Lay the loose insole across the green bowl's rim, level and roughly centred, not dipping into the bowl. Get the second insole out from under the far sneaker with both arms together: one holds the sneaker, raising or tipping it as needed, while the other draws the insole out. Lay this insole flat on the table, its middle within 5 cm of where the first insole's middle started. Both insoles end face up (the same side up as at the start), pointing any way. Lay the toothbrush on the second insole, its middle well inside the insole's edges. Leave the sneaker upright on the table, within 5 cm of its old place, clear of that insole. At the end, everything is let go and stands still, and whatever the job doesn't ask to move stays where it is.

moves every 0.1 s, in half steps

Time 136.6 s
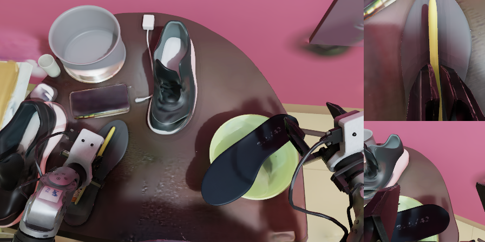C569 R557629305465530589593501536079e564638230 L452677297517581556591509459009e434639232

L497522490
L501514490
L499512488
L499512488
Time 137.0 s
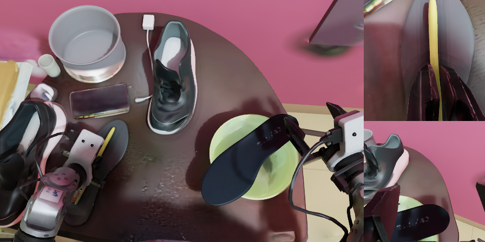C569 R557629305465530589593501536079e564638230 L452678297517581557591510459009e434639231

L499512488
L500508492
L500504496
L500504496
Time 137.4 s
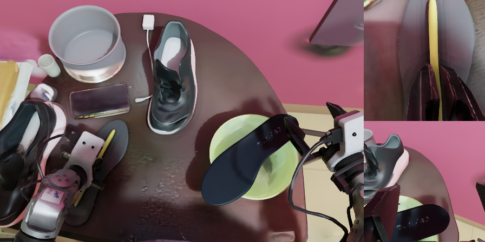C569 R557629305465530589593501536079e564638230 L452679296517581556590510458009e434639231

L500504496
L500502496
hold
hold
